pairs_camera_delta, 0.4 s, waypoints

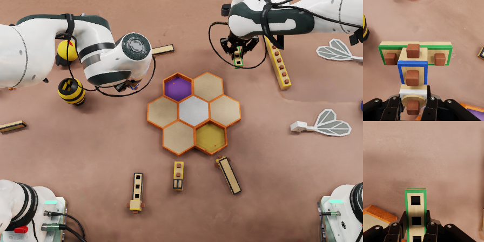R 210 -245 1110, 6 49 87, 100 -9 -2, 31. L -180 -141 1050, -19 9 98, 71 -67 20, 32. Camera 1042, -2 -36 -93

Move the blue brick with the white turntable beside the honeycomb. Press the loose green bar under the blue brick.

R: position x=-38 y=+11 z=-31 rotation rx=-17.2 ry=+4.3 rz=+12.5 grip=-31 | L: position x=+41 y=+2 z=-28 rotation rx=+9.7 ry=-6.9 rz=+18.5 grip=-32
